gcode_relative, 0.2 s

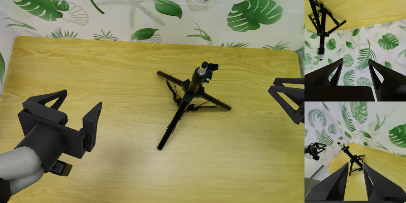R 384 -365 298, 56 78 -26, 62 -61 -49, 37. L 343 16 315, 81 -25 -53, 31 95 3, 70. Camera 227 -123 696, 30 1 -95, 2 -100 -1

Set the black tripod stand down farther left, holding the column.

T1 G91 G1 X2.2 Y-0.2 Z2.3 A1.6 B1.4 C-2.6 S38.1
T2 G91 G1 X1.9 Y-10.2 Z-3.9 A0.7 B-1.4 C-2.6 S70.2
